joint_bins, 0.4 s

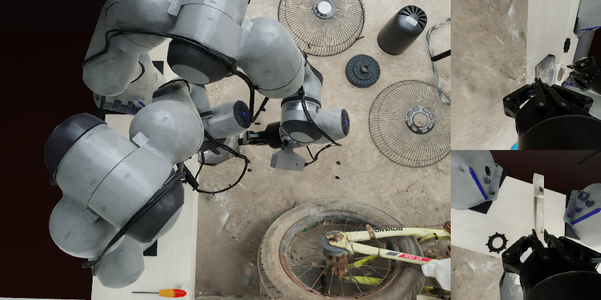R joints 23 8 28 -159 32 133 5, 82 36 207, -62 -6 -79, -24 96 11, 23. L joints -15 30 -4 -126 -14 112 -102, 306 45 179, -71 -3 -70, -70 -3 71, 3. Camera 245 -194 1438, 1 17 -99, 100 1 1

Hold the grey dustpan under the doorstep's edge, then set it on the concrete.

127 131 124 133 121 133 131 1 128 128 128 128 128 128 128 0
